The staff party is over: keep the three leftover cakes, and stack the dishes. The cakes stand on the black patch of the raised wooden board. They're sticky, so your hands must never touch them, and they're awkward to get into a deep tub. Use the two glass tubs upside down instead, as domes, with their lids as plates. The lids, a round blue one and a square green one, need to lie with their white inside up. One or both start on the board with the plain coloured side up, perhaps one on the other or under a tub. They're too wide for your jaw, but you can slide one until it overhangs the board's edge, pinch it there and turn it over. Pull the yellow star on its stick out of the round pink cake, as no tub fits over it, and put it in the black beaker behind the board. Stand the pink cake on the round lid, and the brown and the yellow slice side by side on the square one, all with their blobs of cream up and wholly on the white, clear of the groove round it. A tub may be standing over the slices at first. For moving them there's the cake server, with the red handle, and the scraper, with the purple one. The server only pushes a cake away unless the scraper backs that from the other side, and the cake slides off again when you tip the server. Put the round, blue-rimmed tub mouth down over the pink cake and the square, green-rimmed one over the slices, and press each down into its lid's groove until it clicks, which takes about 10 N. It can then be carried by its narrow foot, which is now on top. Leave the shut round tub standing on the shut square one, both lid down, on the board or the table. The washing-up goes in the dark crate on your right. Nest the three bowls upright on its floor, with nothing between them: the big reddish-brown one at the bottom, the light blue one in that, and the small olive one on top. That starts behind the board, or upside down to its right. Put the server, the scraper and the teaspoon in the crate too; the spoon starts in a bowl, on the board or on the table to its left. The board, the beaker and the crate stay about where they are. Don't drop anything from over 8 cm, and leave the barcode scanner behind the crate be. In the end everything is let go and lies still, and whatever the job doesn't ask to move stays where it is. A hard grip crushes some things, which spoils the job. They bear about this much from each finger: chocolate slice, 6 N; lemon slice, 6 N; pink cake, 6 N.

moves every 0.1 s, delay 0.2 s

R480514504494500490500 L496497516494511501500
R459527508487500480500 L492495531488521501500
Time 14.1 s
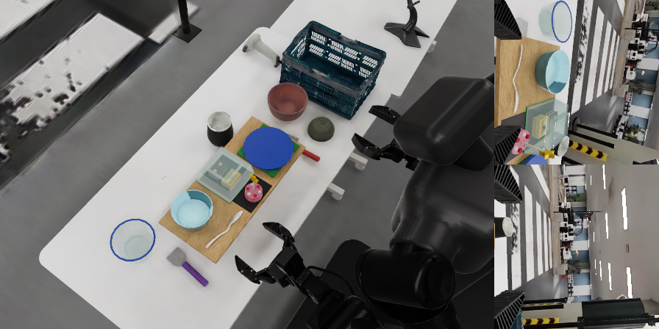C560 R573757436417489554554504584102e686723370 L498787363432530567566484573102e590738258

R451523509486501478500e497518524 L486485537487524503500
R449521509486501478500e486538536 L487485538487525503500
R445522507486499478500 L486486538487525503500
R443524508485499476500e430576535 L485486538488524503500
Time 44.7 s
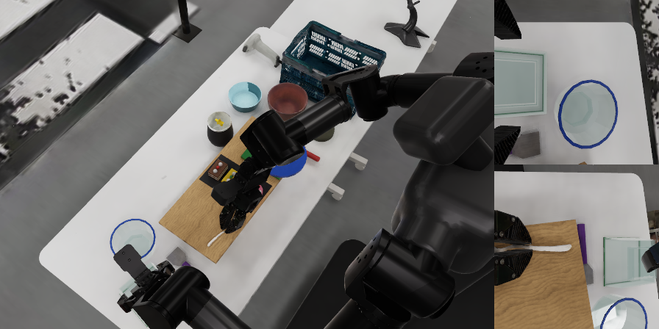C560 R484805377465587466431500573006e575728432 L429809340464585538573501569103e519741278

R496476500e495488506
R496490499e497493504
hold
hold
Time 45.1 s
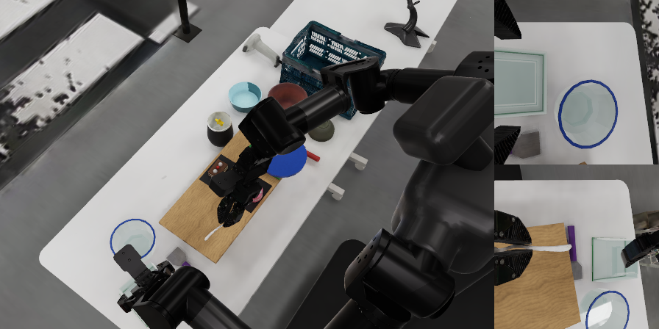C560 R483796377464587466431500573006e574724434 L429809340464585538573501569103e519741278

R499498500
R499498500
R499498499
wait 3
R513498519500501499495 L522495516509497496490
R527497539501503499495 L545489532517493492490
R533498552502504498495 L554488537520492491482
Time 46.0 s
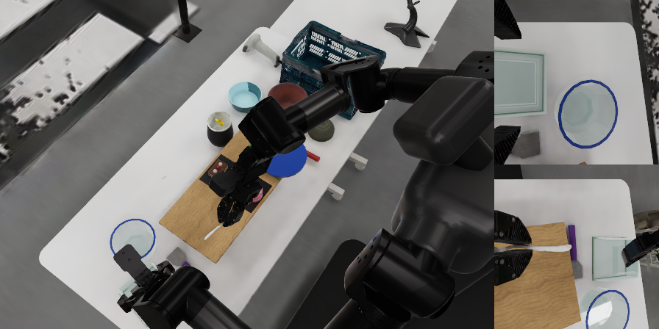C560 R485795378464587465431500572006e577724438 L432808343465584541571496570102e523744280

R534497545501503498495 L552486535520491492487
R533496544500503499495 L551487533520491492482
R534497546501503499495 L552487534520491492488e553520515
R534497546501503498495 L552487533520491492483e555515514
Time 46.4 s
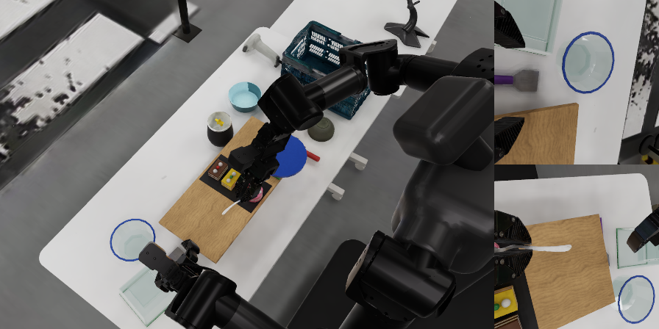C560 R499794399464588470435500576006e590723451 L455803359470573561560465572082e541754285

R533496545500502498495 L552488532519491492488
R533496546501502498495 L552491533519491491484
R533497548502503499495 L552493534520492491489e559498501
R533497546501503499495 L553501533520492491488e553490479
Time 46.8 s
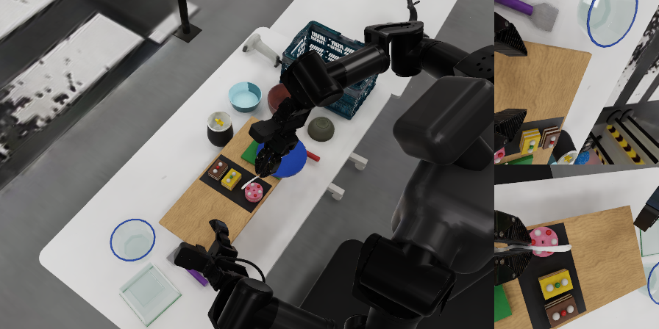C560 R513793418466590472438501579006e606718461 L477798374470557576545438564064e564759290

R535498547501503498495 L557511532518492491493
R535498547501503498495 L561517535518493490493
R534497547501503498495 L562516538520493489495e533485485
R534498547501503498495 L562518537519493489494e524488489
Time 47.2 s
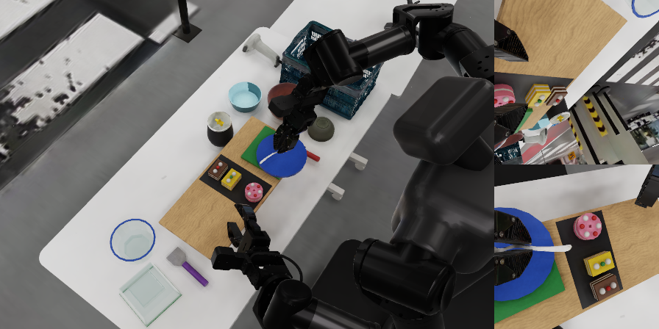C560 R527791437466590475442501581006e623711468 L497797388464536586530417547053e583756287

R534498547502503498495 L563520537519494489495
R534498548502503498495 L562519538519494489494
R534498547501503498495e533488498 L560519538519493490495e498504511
R535498549501504498495e531489496 L555517535516494491494e489508514
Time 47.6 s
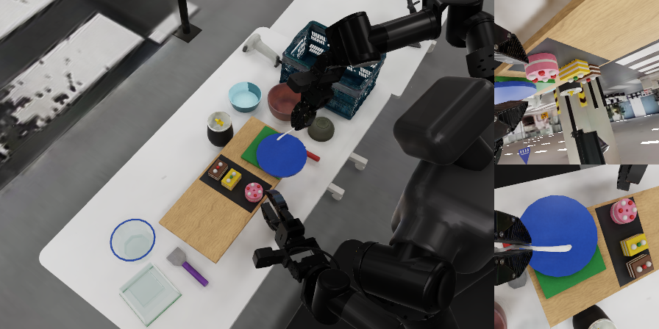C560 R541790456467592477445501583006e638703469 L519802402457515589513403522047e591753286

R534498548501504498495 L550516531513496492500
R534498549501504498495 L535510522510498495500
R535498549501504498495 L523507515506500497500
R537499549501504497495 L509503507
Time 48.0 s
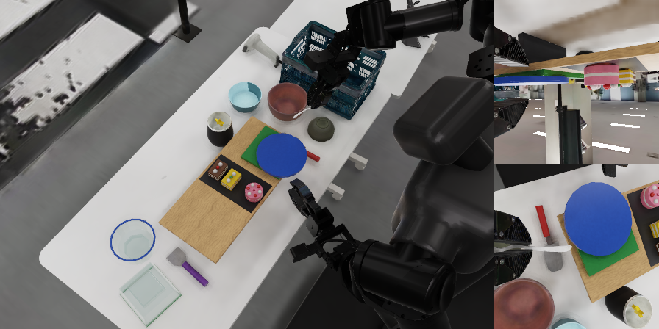C560 R554788475468592480448501586006e649698468 L537807414451501587501400502041e589755291

R536499549501504497495 L504501503
R536499549502504498495 Le485504496
R537499549502504498495 Le481505495
R537499548501503497495 L504500503
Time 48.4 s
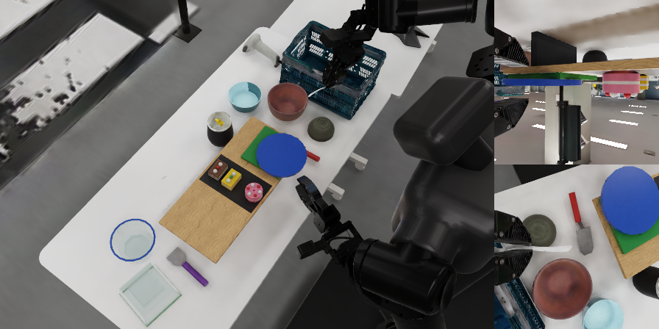C560 R568787495469594483452500588006e655694467 L539808415450500586499400499041e587756294

R536499549501504498495 L504499503
R533499545501504498495 L500502498
R531500539501503498495 L499502498e481504496
R520500526 Le479505496
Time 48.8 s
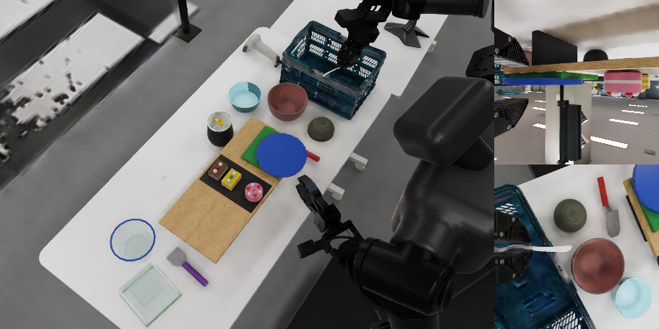C560 R582786514471595486456500590006e656693466 L539808415451500587500400499041e583757293

R513501516500502498495 L503498503
R506501506
R502500502 L499502498
R502500501 L499502498
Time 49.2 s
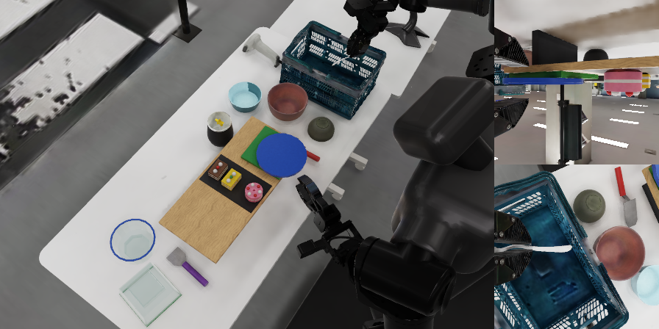C560 R587786521472595487458500591006e656693467 L540808416451499587500400499041e579758292

hold
hold
hold
hold
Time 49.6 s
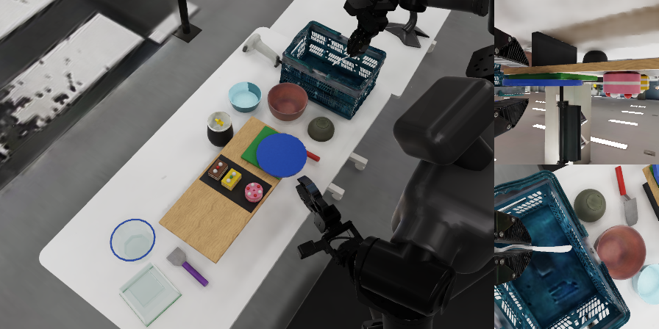C560 R588786521472595487458500591006e655693467 L540808415451500587500400499041e579758292

hold
hold
R500521498 L493501515
R500542497 L486502529499499501500
R503555495 L485499531
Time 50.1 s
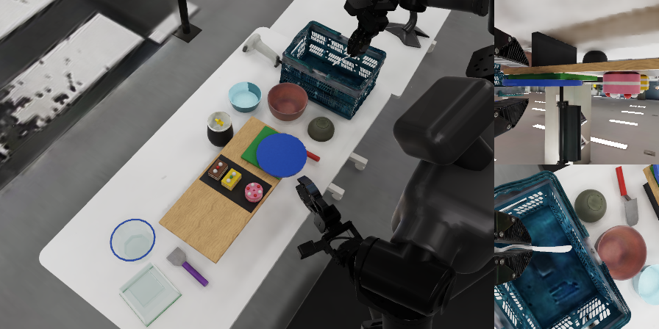C560 R587787522471595488458499591006e654696467 L539809417451500587500400500041e578759294

R504554498 L486501523e482504521
R504553499 L492502511500500500460e481503510
R504553499 L500499505500501501460
R504546500 L503501501500501500470
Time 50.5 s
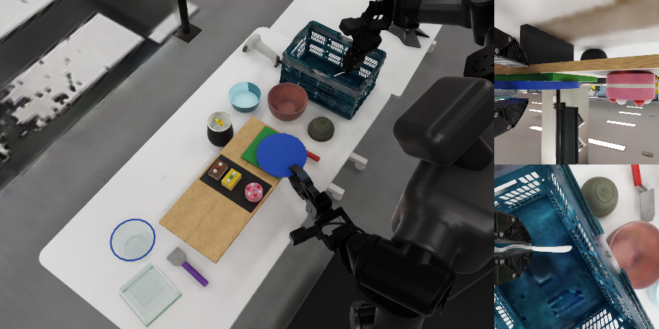C560 R587809520471595487457500590006e647705467 L533808427450500586500400500031e574760302

R505538501 L501502500500501499489
R504526502 L501502500499501499490
R504518501 L500502500499500500490e489501500
R502508502500501500514 Le489501500
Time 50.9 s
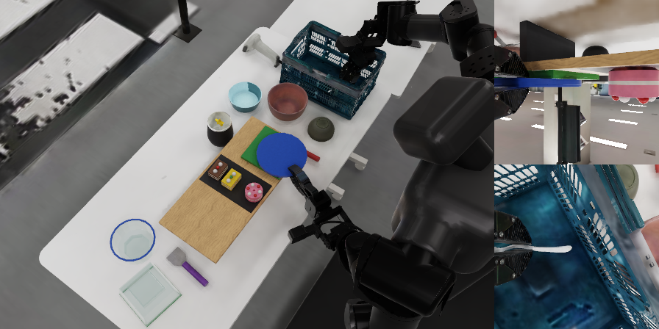C560 R587825520472595486457501590006e638715466 L534808427451500587500400500011e571761303

R502503501500500500511
R502501500500500500508 L501502499
L501502499
L501502499
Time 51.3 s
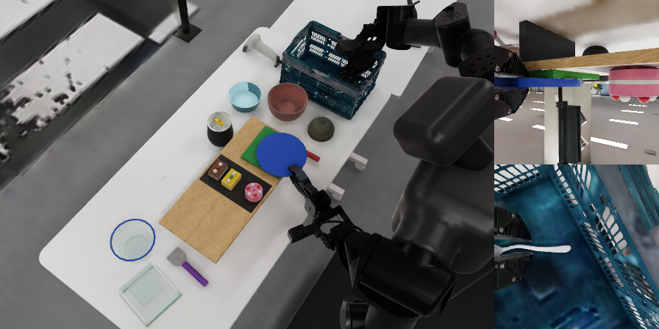C560 R588827521472595487458500591015e635718465 L534808427450499587501400500011e569761303

hold
hold
L501477498
L501454498
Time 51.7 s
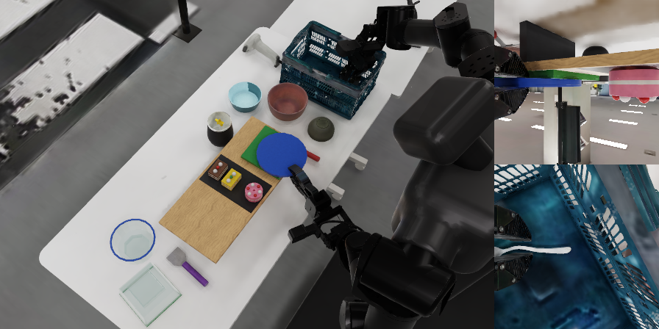C560 R588827520472595486458501591015e635718465 L534808427450499587501400500011e569761301

L502434499503500500490
L502428502505500501490
R500489500 L500453501504500501490
R500477500 L500479502503500500490
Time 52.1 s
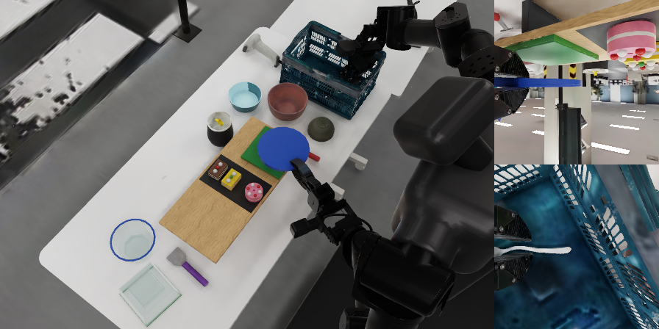C560 R588827520472595486458500591015e637716465 L534790426451503587500400503011e568760294

R498471501 L499492501
R495472499 L499492502e491501503
R496483499 L499492502e491501503
R497493499e506500499 L499490503503500502490
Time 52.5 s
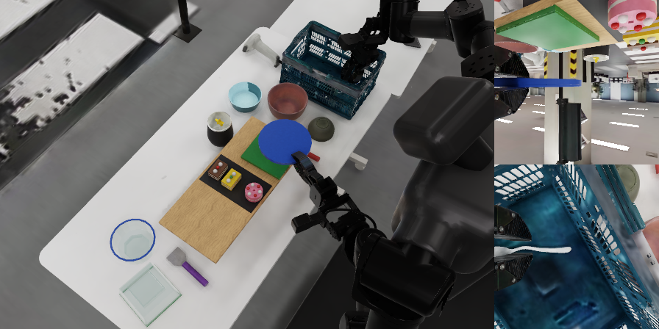C560 R589817520472595487458501591015e642711466 L535788425451503587498400502011e567760292

R498499498e503504498 L499494501
R498500498
hold
hold
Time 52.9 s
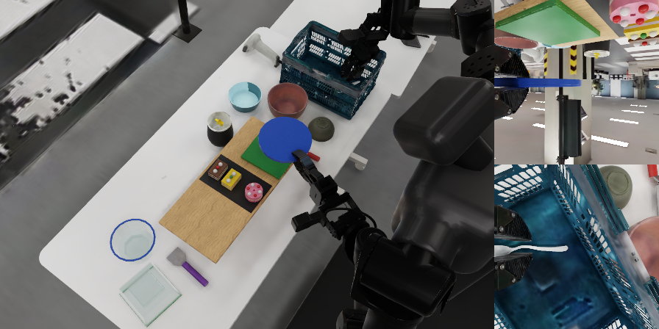C560 R588815521472595487458500591015e644710466 L534785426451500587500400500011e565760292

hold
hold
hold
hold
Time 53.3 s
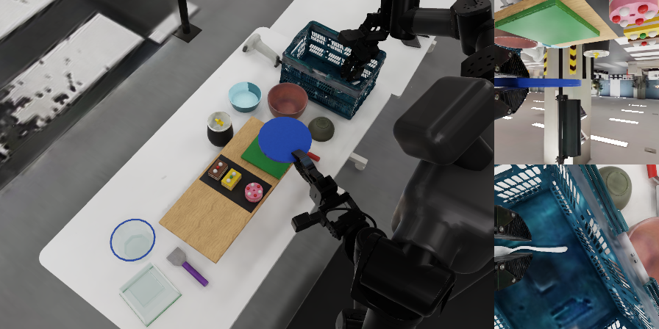C560 R588815520472595487458500591015e645709466 L534785426451500587500400500011e565760292

hold
R499473500501506506500 L500500500488500520490
R499446501502512512500 L500500500477500539490
R500439498503514514506 L501502501474500544490
R496449485502514514506 L501504500473500544490
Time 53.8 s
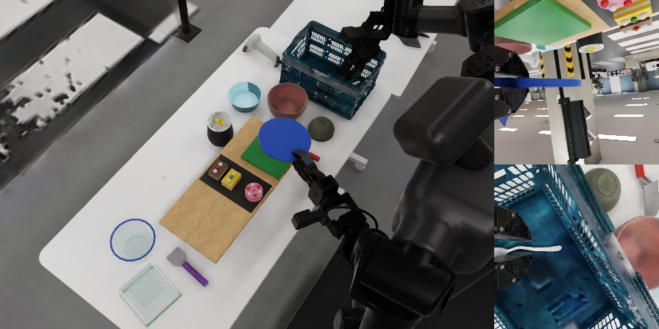C560 R588805521462592491467495594015e652702465 L534784426450499587529406516011e562760294

R492467467501513513507 L499503500474500544490
R491479458501513512505 L497502500474500544490
R488494441500512512506 L496501500474499544490
R487500435500513512500 L497497500475499544490e478495492
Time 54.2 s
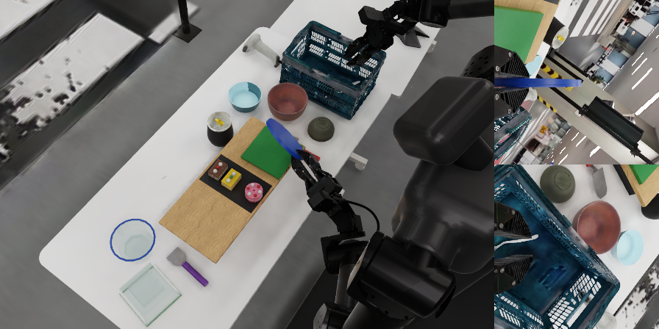C560 R583787512443582506491486599022e667684461 L535786426451500587579457544011e552760295

R486505430499513513505 L499495501475500544490e482495493
R485504431500513513500 L497495500475499544490
R487507433500513513505e495508504 L497494500475499544490
R486509435499513513500e491524508 L500493501475500544490
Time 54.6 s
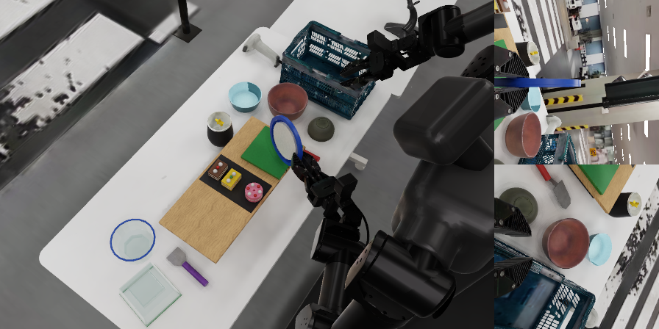C560 R575786488430568522514483598028e671679458 L534787426451501587582534546011e543758294

R489522440499513512500 L501493501475500544490
R489530447499514513500 L503494501475501544490
R493544455499514513500 L504494502475501544490
R495554462500514512500 L503496501475501544490e489496537
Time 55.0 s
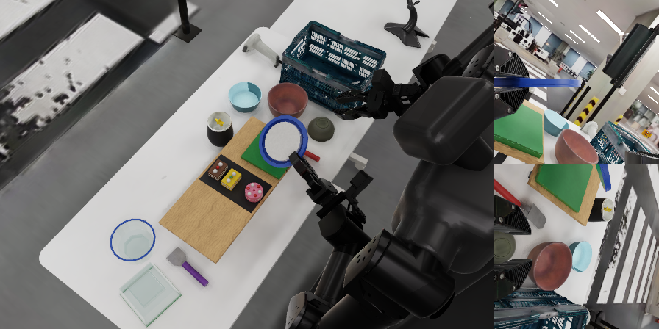C560 R568792466423551539537486592031e666696459 L534786426450501587538590520011e537756299

R496559467501514512500 L490504483486497525490e497499506
R496559468501514512500 L475515463497493507490
R498554473502513510500 L463517452499490501490
R498546478502511509500e482559437 L463511453501490500490
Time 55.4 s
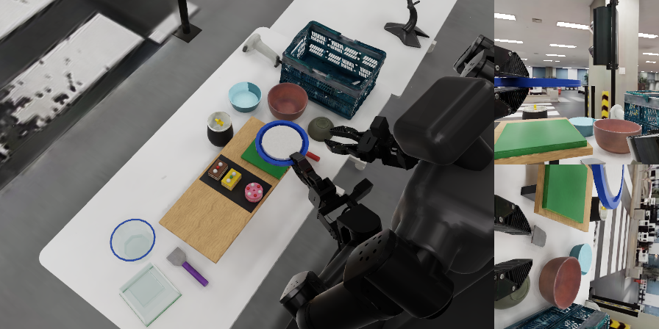C560 R563813451424535555557496582031e657729448 L529788419446501584500600499011e534755302

R500532489502508506500e488537451 L465505455502491500490
R503522495501506502500 L466503455501491500490
R502509502501503501500 L466501456501491500490
R501502501 L466502456501491500490
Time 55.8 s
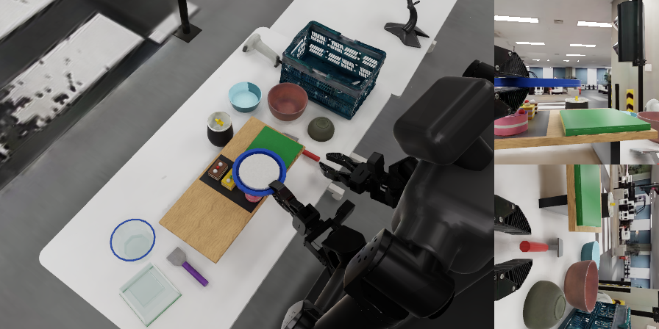C560 R562827444428527564566500575031e650749430 L514793400436500577500600499011e534753288

R502501502 L466508456501490500490e510494471
L467515457500490501490e513496476
L468524457500490501490
L467529457500490501490
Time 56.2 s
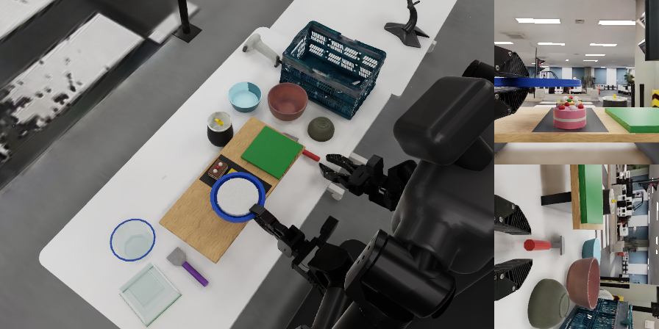C560 R562827444428526565567501574031e649750428 L500797383426501568501600500011e536751277

L476525469500493501490
L484521480499496501490
L493516492
L498513497
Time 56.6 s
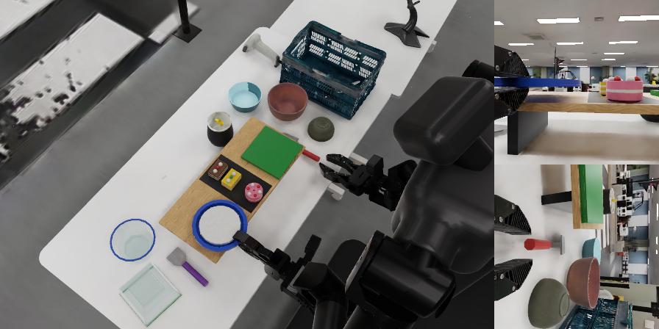C560 R562827444428526565567500574031e649750428 L490808370420501560501600500011e539751274

L500506499501499501525
L499502499501499501525
L500500499500499500521
L500501498500500500508
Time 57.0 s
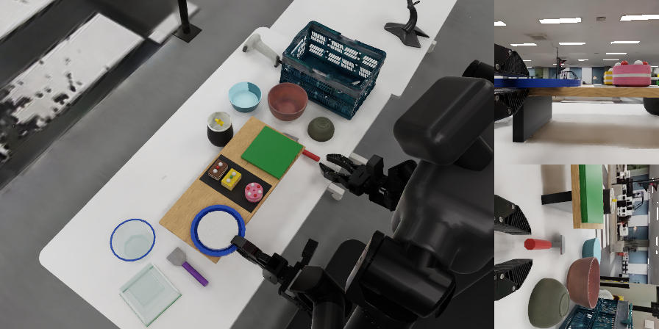C560 R562827444428526565567500574031e649750428 L490811370420500560500600500027e540752276

hold
L500500498
hold
hold
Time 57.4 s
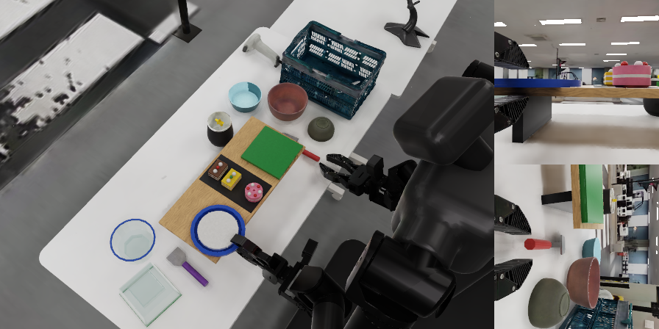C560 R562827444428526565567500574031e649750428 L490811370420500560500600500034e541752275

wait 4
L509500494
L517500487
L519502487
L516501490
L511500494
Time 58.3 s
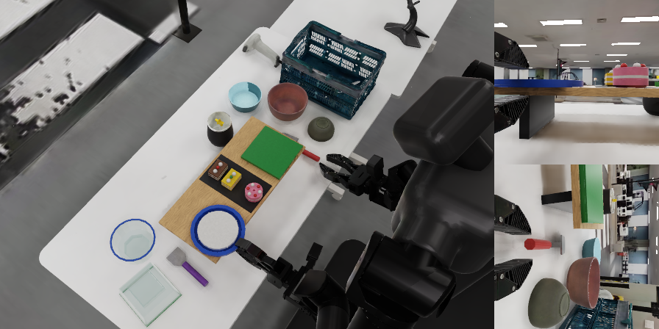C560 R562827444428526565567500574031e649750428 L494811366420500559500600500034e542751273

L508500496
L504500498
L502500499
hold
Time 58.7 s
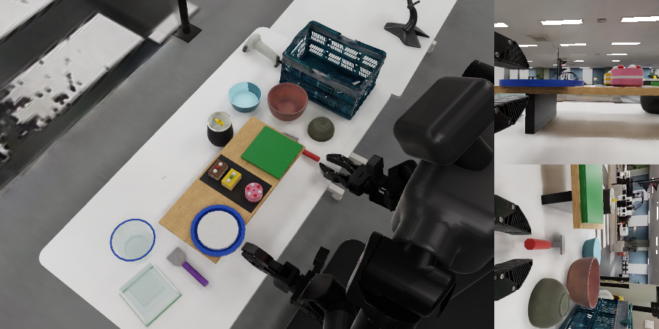C560 R562827444428526565567500574031e649750428 L497811364420500559500600500034e544751271

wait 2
R485503510 L496501490505496489500
R471506521 L492502479510492478500
R471503522 L488498475513490476500
R481503516 L488497476514490476500
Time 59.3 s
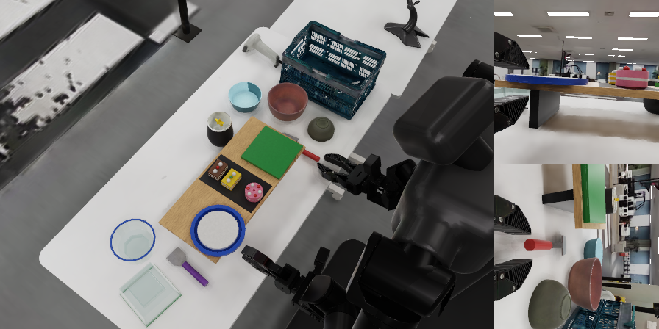C560 R557829447428527564567501574031e647751428 L496812359417510555516598507034e543748266

R491503507501500499469 L487498477513490475500
R496500503501500499469 L486497478513490476500
R499499501500500500479 L485497483514490476500
R500499500500500500484 L483500486513490476500
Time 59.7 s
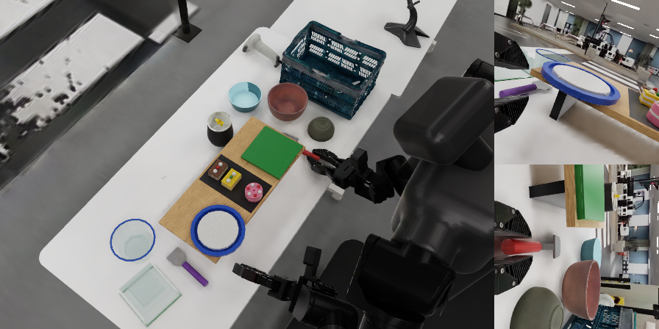C560 R552830451429527565567500574017e643752428 L491813349417532546549582529034e540738255

R500499500500500500484 L479500490513490477500
R500500500500500500484 L477501493513490477500
R500500500 L475502496513490477500e494487492
L473503499513490477500e495491496
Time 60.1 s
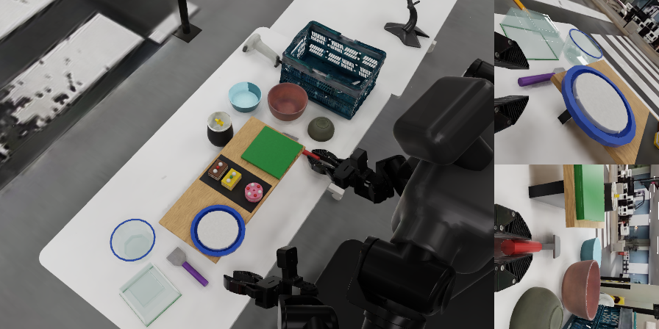C560 R552830451429527565567500574017e643752428 L485816344428555542569552551034e537730249

R500495500 L471504501512490477500
R501490501 L468505501512490477500
R504481502 L469504502511491480500
R507474502 L471504501509491483500
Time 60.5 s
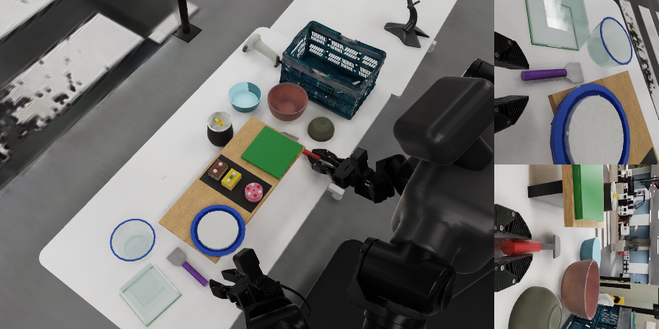C560 R553828452429527565567500574017e644750431 L476819345446571545573513567034e533727248

R509469502 L479503501507494488500
R510467501e522480518 L485501501504496493500
R505481500e515489508 L493501500501498497500
R502494500 L496499501
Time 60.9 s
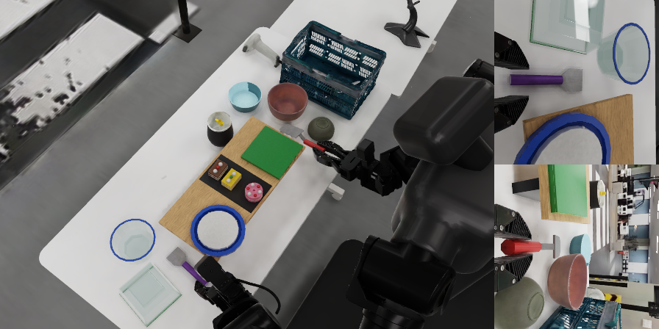C560 R556816453428526565567499574017e650745437 L469821346457576548567492573034e531728250

hold
hold
hold
hold
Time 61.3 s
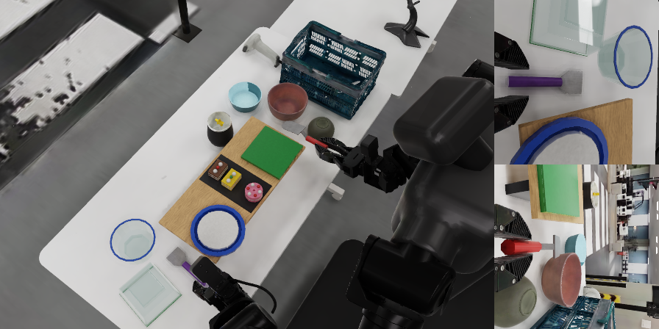C560 R557815453429526565567500574017e653740441 L468820346457576548567492574034e530728251

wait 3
R503489504512492492490
R505477508523485484490
R504479510522487486490
R501486504517490490490
R502491501515492490490
R503490504516492490490
